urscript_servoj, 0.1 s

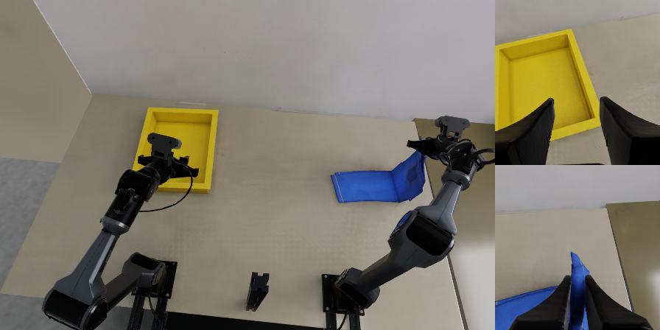R joints -32 105 -93 25 47 -41, 434 -524 260, 67 -8 -73, -12 -99 0, 12. L joints -16 56 -56 6 46 -5, 283 233 299, 75 -13 -65, -17 -99 0, 42. Camera -139 12 1032, 50 3 -87, 9 -100 2
servoj([-0.5627, 1.8347, -1.6152, 0.4420, 0.8233, -0.7121]) # right
rq_move(225) # right
servoj([-0.2720, 0.9707, -0.9689, 0.1052, 0.8073, -0.0863]) # left
rq_move(148) # left

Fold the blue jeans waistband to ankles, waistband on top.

servoj([-0.5626, 1.8268, -1.6055, 0.4494, 0.8174, -0.7077]) # right
rq_move(255) # right
rq_move(146) # left
